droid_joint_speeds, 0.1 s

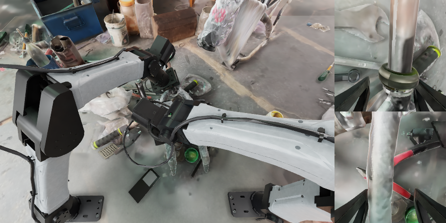R joints 59 105 76 -50 17 44, 234 -15 75, 34 0 -94, 23 -97 9, 66. L joints -35 129 107 -40 9 -50, 435 -28 80, 29 -41 -87, 15 -88 46, 60. Camera 56 0 551, 48 -2 -88, -2 -100 1

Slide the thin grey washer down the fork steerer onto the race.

[-0.12, -0.27, -0.02, -0.30, -0.09, -0.07, 0.32, 0.02, -0.08, 0.43, -0.54, 0.06, -0.05, 0.39]
